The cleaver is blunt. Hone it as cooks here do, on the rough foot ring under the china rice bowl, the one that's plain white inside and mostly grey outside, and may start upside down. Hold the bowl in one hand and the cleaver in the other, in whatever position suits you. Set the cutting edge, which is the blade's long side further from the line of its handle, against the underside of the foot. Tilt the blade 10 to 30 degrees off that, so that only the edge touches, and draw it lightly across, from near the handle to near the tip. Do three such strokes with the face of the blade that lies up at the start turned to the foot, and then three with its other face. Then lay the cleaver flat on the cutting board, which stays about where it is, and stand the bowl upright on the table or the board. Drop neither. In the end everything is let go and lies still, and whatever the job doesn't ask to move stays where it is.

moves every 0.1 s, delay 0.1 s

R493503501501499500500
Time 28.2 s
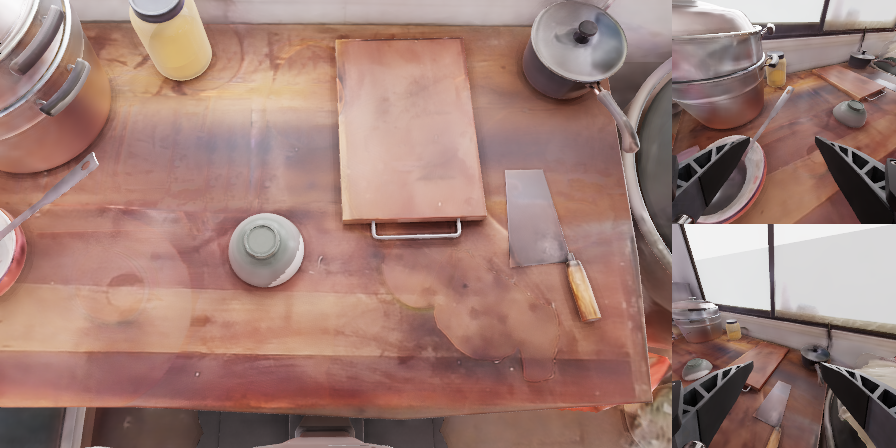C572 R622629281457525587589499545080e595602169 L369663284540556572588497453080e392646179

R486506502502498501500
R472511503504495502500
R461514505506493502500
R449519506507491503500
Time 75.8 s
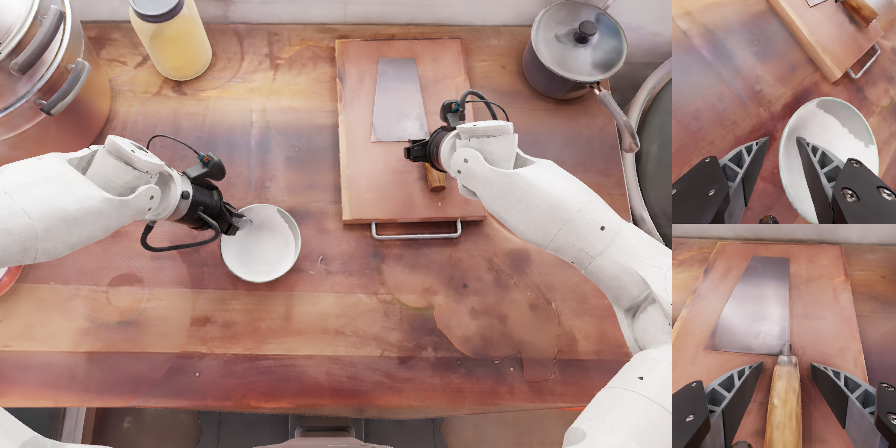C572 R545714354490586551599505512056e597637262 L459708317547588509570469436034e393600263

R500492499 L495492499
R501483498 L490481499
R502476498 L486472497
R503465496 L484466498
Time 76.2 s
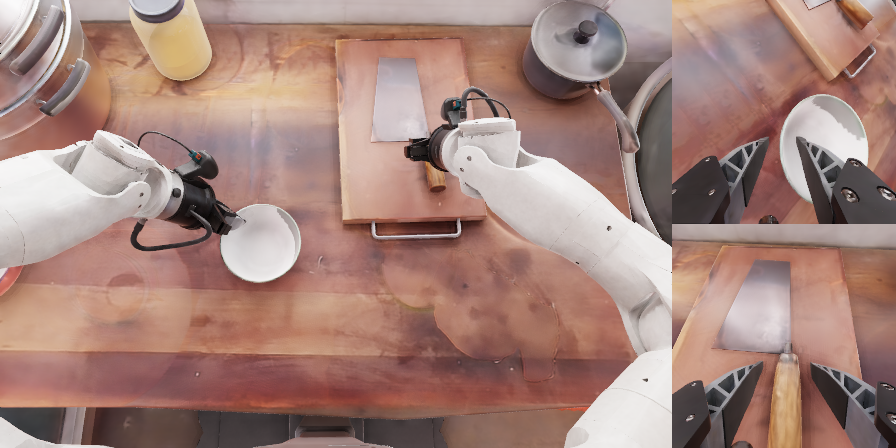C572 R545710353490586550599505512056e598635261 L455703316547588507570468436034e391599260

R503457494 L483465498
R504455494 L486472499
R504458494 L490479500
R504469495 L495489500
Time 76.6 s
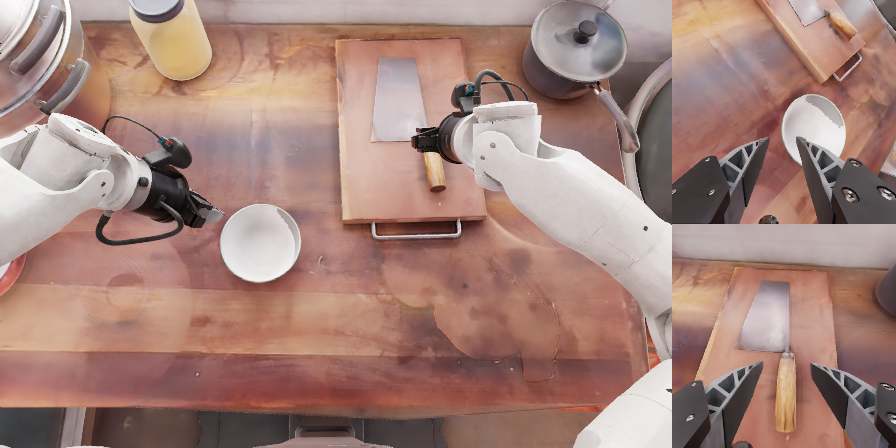C572 R546694350490586550599505512056e601630259 L449691316547588508570468436034e386595252

R503478497 L498496501
R502489499
R501495500
hold
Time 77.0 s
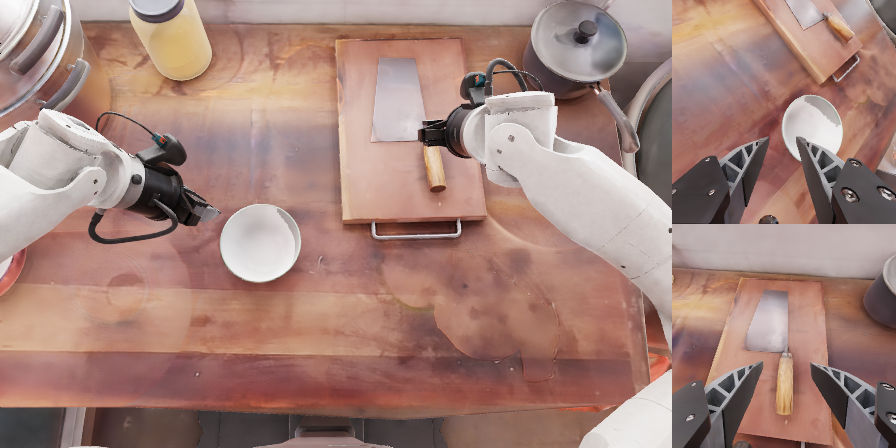C572 R546687349490586551599505512056e603627257 L449689316547588508570469436034e386595250

hold
hold
hold
hold
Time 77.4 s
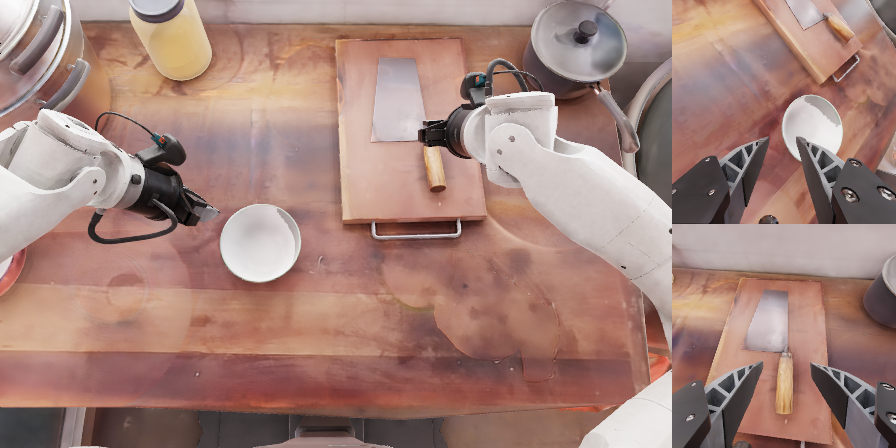C572 R546687348490586551599505512056e603627257 L449689316547588508570468436034e385595250

hold
hold
hold
hold
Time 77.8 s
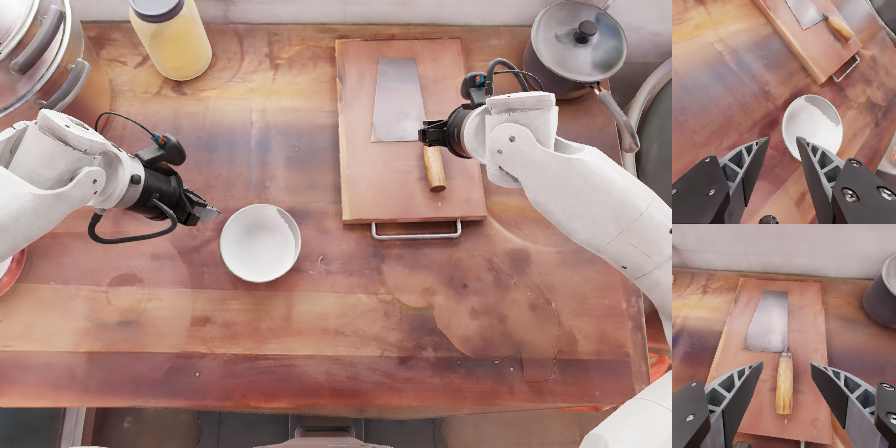C572 R547687348490586551599505512056e603627257 L448689316547588508570468436034e385595250

hold
hold
hold
hold
